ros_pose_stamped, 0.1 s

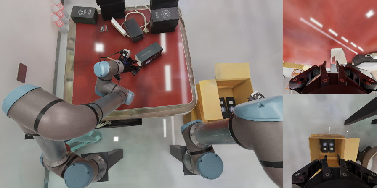R 277 -664 56, 22 -1 -97, 4 100 0, 40. L 606 -6 111, 39 -59 -71, 86 50 6, 40. Camera 145 -33 1008, 28 2 -96, -8 -100 -4
right_pose: {position: {x: 0.2766, y: -0.6639, z: 0.0562}, orientation: {x: 0.021, y: 0.993, z: -0.002, w: 0.112}}
right_gripper: {position: 0.0403}
left_pose: {position: {x: 0.6060, y: -0.0058, z: 0.1111}, orientation: {x: 0.471, y: 0.795, z: -0.166, w: 0.345}}
left_gripper: {position: 0.0398}

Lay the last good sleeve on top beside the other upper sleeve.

right_pose: {position: {x: 0.2767, y: -0.6640, z: 0.0563}, orientation: {x: 0.021, y: 0.993, z: -0.002, w: 0.113}}
right_gripper: {position: 0.0397}
left_pose: {position: {x: 0.6169, y: -0.0247, z: 0.0693}, orientation: {x: 0.471, y: 0.794, z: -0.166, w: 0.346}}
left_gripper: {position: 0.0403}
